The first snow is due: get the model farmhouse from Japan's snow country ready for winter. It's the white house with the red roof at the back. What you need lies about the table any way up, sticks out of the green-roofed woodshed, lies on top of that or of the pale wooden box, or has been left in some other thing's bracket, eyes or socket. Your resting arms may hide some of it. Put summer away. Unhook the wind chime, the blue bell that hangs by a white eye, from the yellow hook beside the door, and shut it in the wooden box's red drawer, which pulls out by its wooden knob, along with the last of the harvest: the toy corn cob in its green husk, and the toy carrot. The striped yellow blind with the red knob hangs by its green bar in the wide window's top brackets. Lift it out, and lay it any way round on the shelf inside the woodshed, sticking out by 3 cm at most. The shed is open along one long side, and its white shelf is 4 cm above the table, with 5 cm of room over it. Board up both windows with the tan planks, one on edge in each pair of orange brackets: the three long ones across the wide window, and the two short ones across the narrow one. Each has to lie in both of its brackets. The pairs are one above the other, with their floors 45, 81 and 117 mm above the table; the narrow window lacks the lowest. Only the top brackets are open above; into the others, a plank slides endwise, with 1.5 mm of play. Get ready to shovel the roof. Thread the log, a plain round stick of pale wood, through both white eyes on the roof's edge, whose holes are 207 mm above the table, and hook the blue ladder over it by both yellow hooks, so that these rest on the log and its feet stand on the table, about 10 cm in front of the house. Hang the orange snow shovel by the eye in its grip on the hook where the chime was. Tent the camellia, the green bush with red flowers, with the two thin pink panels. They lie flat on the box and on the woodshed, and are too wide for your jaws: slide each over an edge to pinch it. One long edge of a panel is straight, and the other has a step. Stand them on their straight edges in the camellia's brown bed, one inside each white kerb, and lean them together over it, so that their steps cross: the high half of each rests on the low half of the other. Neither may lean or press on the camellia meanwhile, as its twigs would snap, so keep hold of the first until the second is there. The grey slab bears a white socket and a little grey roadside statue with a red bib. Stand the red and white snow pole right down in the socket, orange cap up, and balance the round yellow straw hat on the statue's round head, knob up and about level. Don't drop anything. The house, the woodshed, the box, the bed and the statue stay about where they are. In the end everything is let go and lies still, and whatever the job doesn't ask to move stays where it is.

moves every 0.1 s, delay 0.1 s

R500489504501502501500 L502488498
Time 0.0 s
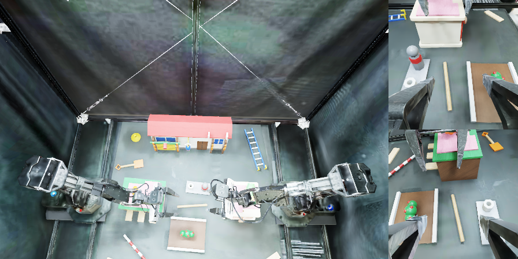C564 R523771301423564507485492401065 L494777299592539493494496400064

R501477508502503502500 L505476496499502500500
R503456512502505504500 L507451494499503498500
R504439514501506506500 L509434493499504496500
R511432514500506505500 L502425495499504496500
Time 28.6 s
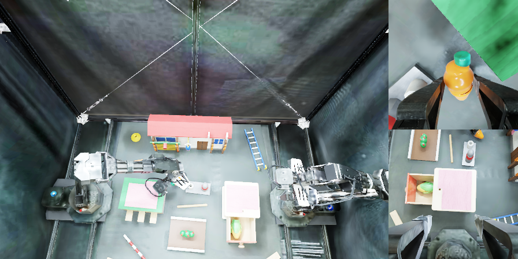C564 R581728304454589503497501400053 L491807331498600499431499572035

L501503501
hold
L500499501
L500499501
L500499501
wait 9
L500498501
hold
L500499501500500500514
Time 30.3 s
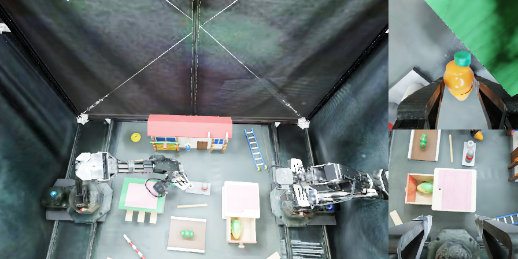C564 R581728304454589503497501400053 L491808331498600499431499572035

L500499501500500500513
L500499501500500500509
L500497501
L501497502
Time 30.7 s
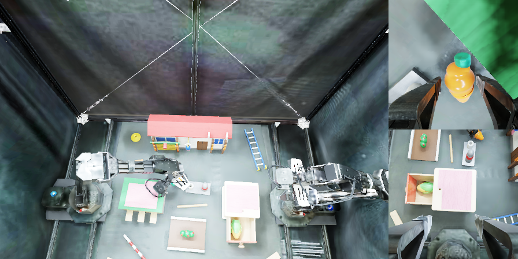C564 R581728304454589503497501400053 L491808331497600499431499572046

L500497501
R490508503501497499500 L501489501
R480516507503495497500 L501481500
R465530512504493494500 L501466499500497498500
R456540514505491492500 L501454499501493496500
R450545516505490491500 L495444494501482493506
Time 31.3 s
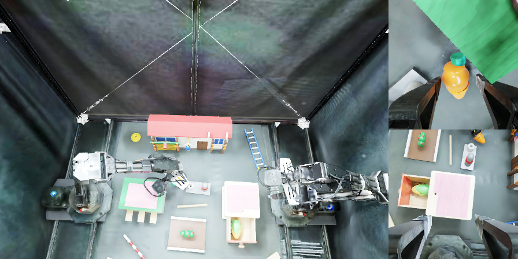C564 R570735307458591503507507400053 L489801331496600499429498570046

R448546517505490491500 L489440489501473492506
R448547517504489491500 L484439486501469491507
R449546517504489491500 L480442482500469492500
R449545517504489492500 L479444482498469492506
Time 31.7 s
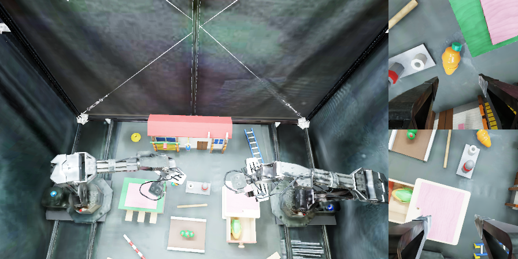C564 R551752313470595504522511403053 L484781328506600501408505538055

R447540517504488493500 L479444483497468492505
R446538517503488494500 L478445483496468492507
R446537518503488494500 L479445482496469492505
R446537518502488494504 L479447482495469491500
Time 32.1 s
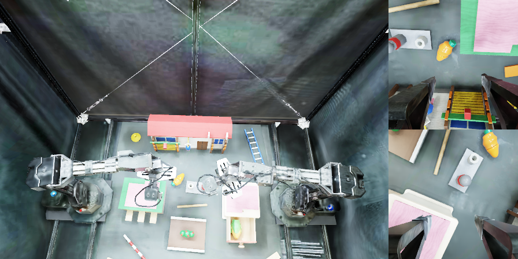C564 R532768319480598504539511408053 L476763323513599501401513497063

R446536518502488494500 L479448483494469491500
R446535518501489494500 L476454485493469491500
R446534518501488495500 L474460485493469491500
R447533518500488495500 L472467486492469490500
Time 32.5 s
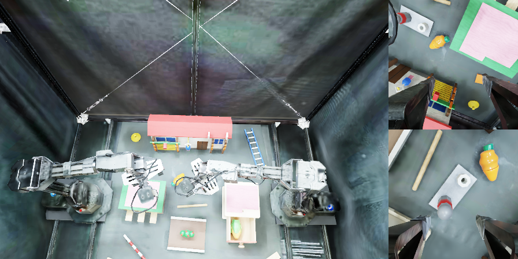C564 R513784324489599502554508416056 L467748319522598501412520457063

R447532519500488494500 L469473485491470491500
R453526517500489495500 L465481487490470492500
R459520515500491496500 L463485486489470493500
R470508510500494499500 L463487486488470493500
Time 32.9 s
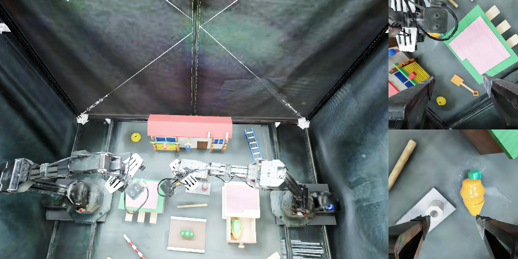C564 R496799330499600501566502425056 L454739315532595501439521424063

R479500509500496500500 L464487487488471493500
R488491505 L465488487487471493500
R494486504 L465488488486472494500
R496483503500500503500 L470490489488476495500
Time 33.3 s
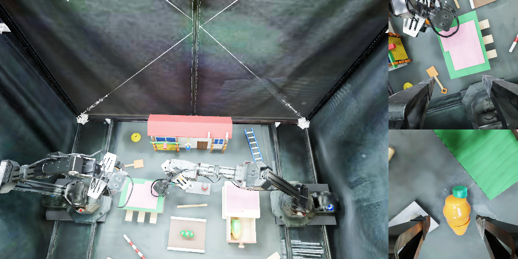C564 R492803331501600501568500427056 L440733312541591499474511404063

R497484503500500503500 L475492491489479496500
R497483503500500503500 L483495493492486498500
R498485502 L489497495494490499500
R498486501500500503500 L497500497497495500500
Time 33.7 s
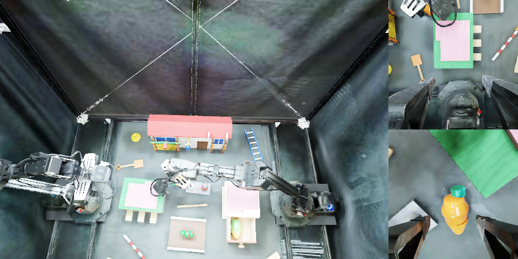C564 R492802332501600500568499427056 L431730310546589498496500400063

R498488500 L502501498
R499492500 L505502499
R500498500 L505502499
L505502499
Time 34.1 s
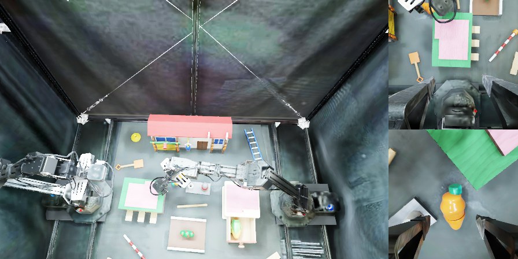C564 R491799332498600501569502427056 L430730309547588498497499400063

L505502499
L505502499
L504501499
L502500500
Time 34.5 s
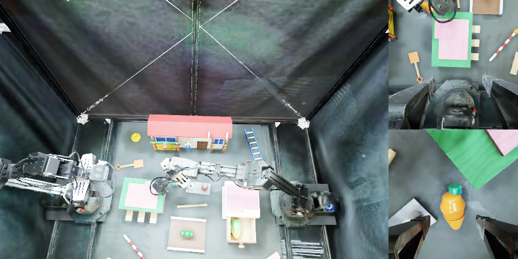C564 R491799332498600501569502427056 L431731309546589498497499400063

hold
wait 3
R501510500
R502519499
R502523499
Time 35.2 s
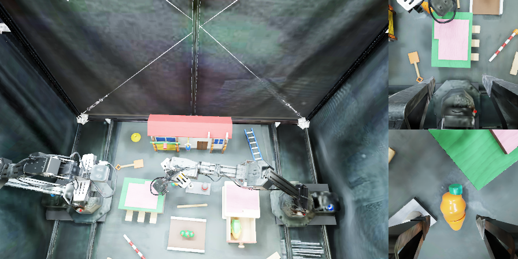C564 R491801332498600501568502427056 L432731309546589498497499400063

R501524499500500499500
R501521499
R502521498
R502518498
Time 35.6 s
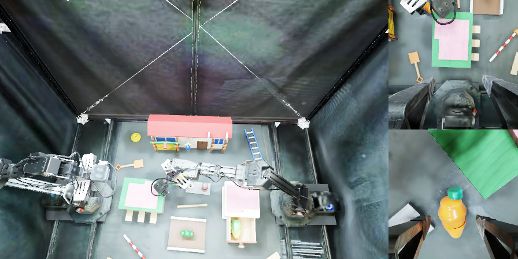C564 R491805332497600501568503427056 L432731309546589498497499400063

R503516499
R503513499499500497492
R502512498499500497492
R502512499500500497484
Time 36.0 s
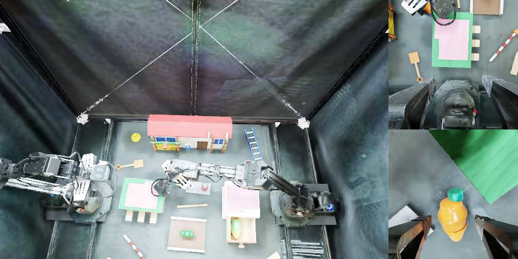C564 R491806332498600501568502427049 L432731309546589498497499400063

R501510499500500498484
R500506499500500499484
R499503499500500500484
R499503500500500500484
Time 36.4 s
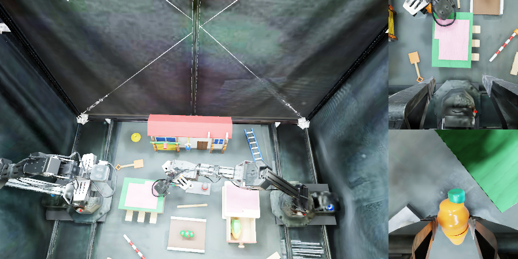C564 R492808332499600501568501427034 L432731309546589498497499400063

R500503500500500500484
R500503500500500500492
R501503499500500500492
R501503499500500500492
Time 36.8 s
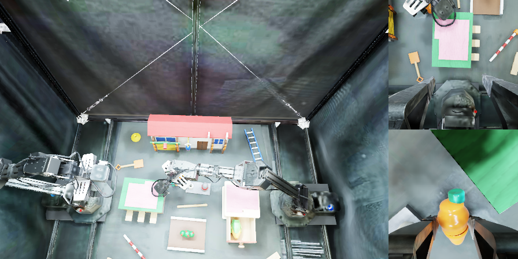C564 R491808332499600501568501427034 L432731309546589498497499400063

R500503499
R501503499
R501503499
R501503499
R501503499
R502503499
R501503499
R502503499
R502503499
R502503499
R502503499
R502503499
R502496499
R502488499
R502477499
R500466500
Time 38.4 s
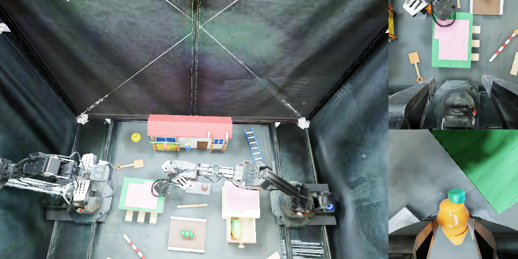C564 R492808332501600500568500427034 L432731309546589498497499400063

R500457490500498501490
R502452479500495502490
R509450461500490503490
R516452446500487503490
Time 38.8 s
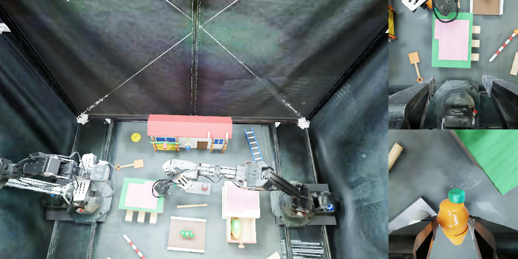C564 R494799327503600500571498430034 L432731309546589498497499400063

R526457439499484502490
R532461439499484502490
R538463444499484502490
R542465447499484501490
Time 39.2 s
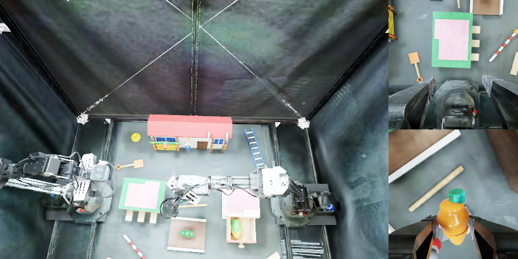C564 R505788306503600499583497444034 L432731309546589498497499400063

R547469451499484501490
R551472453499484501490
R556476458499484501490
R559479461499483500490
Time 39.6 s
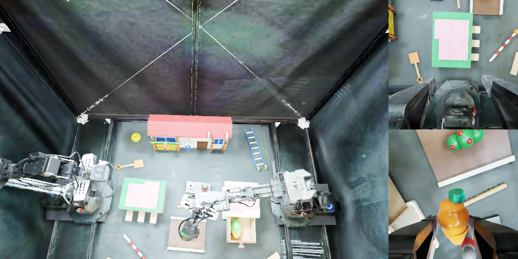C564 R522781290503600499592496460034 L432731309546589498497499400063

R562483466499483500490
R565487469499483499490
R567491475499483499490
R569494479499483499490
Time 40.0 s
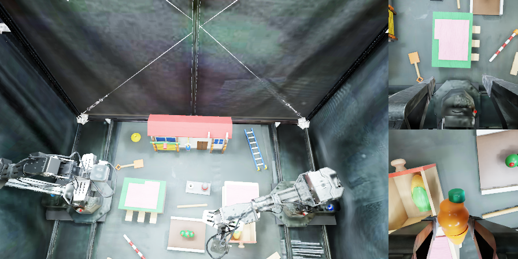C564 R543777279505600499598495479034 L432731309546589498497499400063

R558506486499486499490
R547517491500488499490
R528526497500493499490
R515529499500497500490
